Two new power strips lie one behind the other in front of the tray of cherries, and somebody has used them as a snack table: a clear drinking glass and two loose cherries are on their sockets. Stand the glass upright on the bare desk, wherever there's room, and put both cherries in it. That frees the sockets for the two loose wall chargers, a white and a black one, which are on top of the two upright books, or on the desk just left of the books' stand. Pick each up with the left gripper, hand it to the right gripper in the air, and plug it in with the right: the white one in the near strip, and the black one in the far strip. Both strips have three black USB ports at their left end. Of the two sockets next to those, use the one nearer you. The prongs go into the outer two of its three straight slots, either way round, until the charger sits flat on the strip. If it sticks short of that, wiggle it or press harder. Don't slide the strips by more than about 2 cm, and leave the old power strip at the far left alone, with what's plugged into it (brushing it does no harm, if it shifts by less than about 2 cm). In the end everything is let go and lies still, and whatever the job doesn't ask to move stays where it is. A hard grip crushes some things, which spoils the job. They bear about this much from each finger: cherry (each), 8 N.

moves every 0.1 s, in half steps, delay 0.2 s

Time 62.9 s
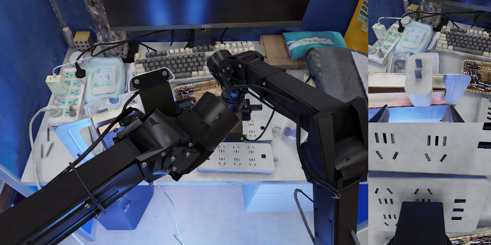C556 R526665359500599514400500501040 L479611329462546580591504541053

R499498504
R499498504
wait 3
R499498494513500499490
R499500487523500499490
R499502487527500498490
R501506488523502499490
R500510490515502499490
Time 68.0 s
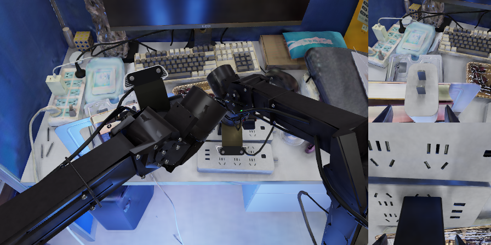C556 R526662356500594534400499501061 L474615335461546580591506541046

R504458482 L499508516
R504464480 L499506512
R503466484 L500504508
R502482490 L503502507498502498460
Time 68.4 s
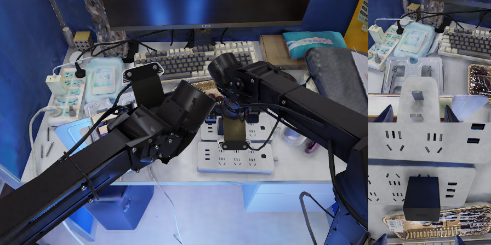C556 R525653354499594534400499501061 L473617338462546580591506540046

R503496495 L504502503498502498460
L504502503498502498467
L504502503498502498472
L504502503498502498472
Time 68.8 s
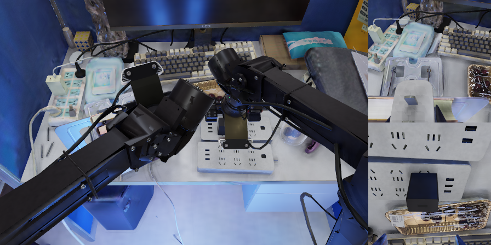C556 R525650353499594533400499501061 L473617339462546580591506540029

L504502501500502500472
L504492499
L505484495
L504478493
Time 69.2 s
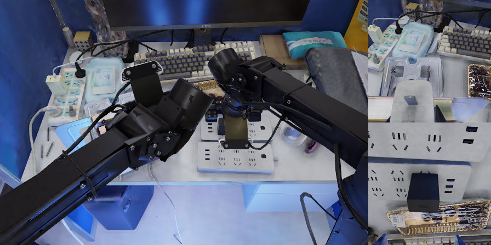C556 R526650353500594533400500501061 L473617339463547580592506539029

L501484496
L499488496
L501488496
L501482496
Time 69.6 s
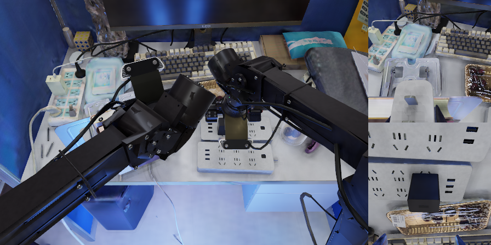C556 R526650353500594533400500501061 L474614338464547580592506538029

L501482496
L497486495
L496492497
L498494500
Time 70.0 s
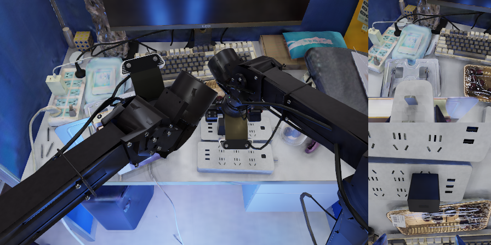C556 R526650353500594533400500501061 L474612338464547580592506538029

L498494500
L496496499
L496496499
L498496500
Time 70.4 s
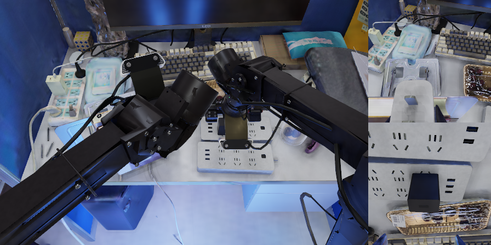C556 R526650353500594533400500501061 L474611338464548580592506538029

L496496499
hold
hold
hold
hold
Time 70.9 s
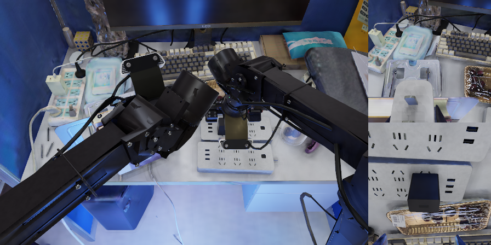C556 R526650353500594533400500501061 L474611337463547580592506539029

hold
R501496496498504502500 L504500493501500494490
R502492490493506505500 L507500487502500488490
R503484478485514513500 L514500470505502475490
R505480468478520518500 L521498459509504465490
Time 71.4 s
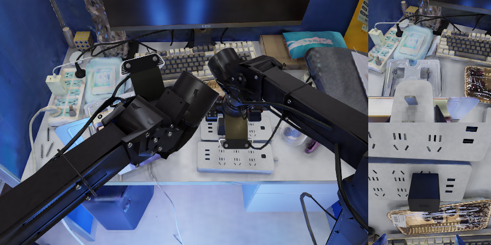C556 R526649352500595533400499503061 L474612336463547580592504540029

R504474460473524523500 L528498453511506455490
R505472456470526524500 L531500451512508453490
R506470454470526524500 L531500451512508451490
R504470454470526524500 L533500452514506452490
